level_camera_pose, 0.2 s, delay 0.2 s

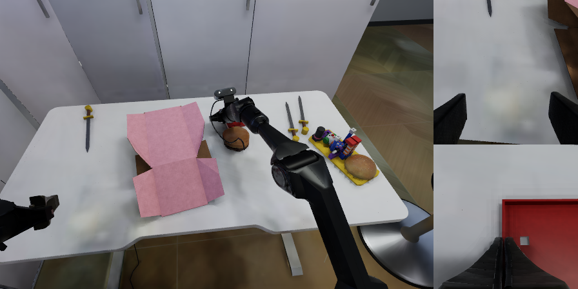R 27 589 656, -22 71 67, 95 0 31, 2. L -349 391 187, -14 70 70, 98 1 19, 70. Camera 607, 0 76 65, 100 0 0
R507647414478571567595500531002 L413598297486570570598501519070

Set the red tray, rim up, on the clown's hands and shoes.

R515636414480573565595499531000
